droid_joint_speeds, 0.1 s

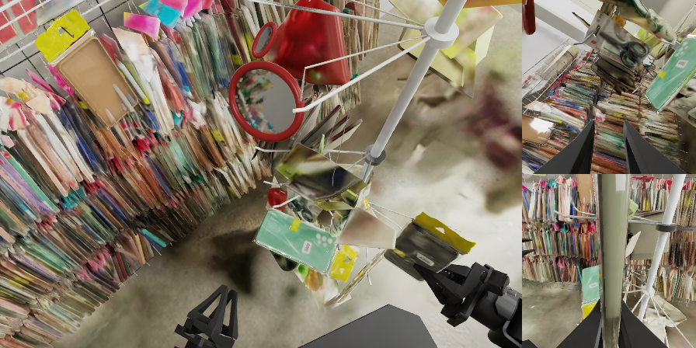R joints 37 20 8 -106 -7 13 -17, 222 -162 713, 87 47 -13, 47 -88 0, 10. L joints -10 -28 -28 77 -37 21 42, 315 163 668, 68 -73 7, -31 -37 -87, 28. Camera 186 153 1380, 41 -17 -90, -39 -92 0

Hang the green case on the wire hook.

[0.00, 0.00, 0.00, 0.00, 0.00, 0.00, 0.00, 1.00, -0.12, 0.21, -0.07, -0.26, -0.59, 0.58, -0.09, 0.72]
